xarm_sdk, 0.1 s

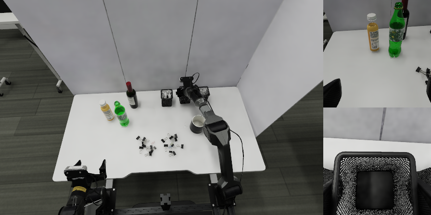R 595 -172 110, 60 5 -80, 7 -100 -1, 76. L 114 299 269, 89 1 -46, -1 -100 -4, 99. Camera -95 -14 1040, 53 0 -85, -3 -100 -2
right.set_servo_cartesian([595.5, -172.0, 109.7, -179.5, -36.9, 3.9])
right.set_gripper_position(649)
left.set_servo_cartesian([114.1, 299.2, 268.9, -175.1, -62.3, -4.7])
left.set_gripper_position(850)

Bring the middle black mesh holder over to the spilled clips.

right.set_servo_cartesian([595.1, -172.1, 118.8, -179.3, -37.5, 3.7])
right.set_gripper_position(384)
